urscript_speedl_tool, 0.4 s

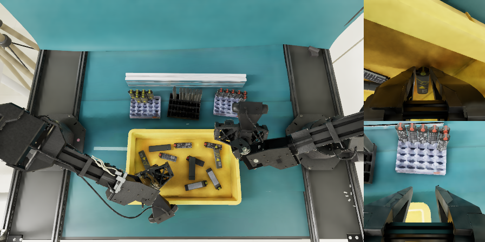R 188 691 206, 7 73 68, 100 -2 -7, 31. L -103 791 50, -14 94 30, -90 1 -44, 19. Camera 806, 1 96 29, 100 -1 0

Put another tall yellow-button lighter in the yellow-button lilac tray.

speedl(in_tool([0.000, 0.000, 0.000, 0.00, 0.00, 0.00]), a=5) # right
rq_move(137) # right
speedl(in_tool([-0.056, -0.009, -0.116, 0.11, -0.16, 0.09]), a=5) # left
rq_move(239) # left
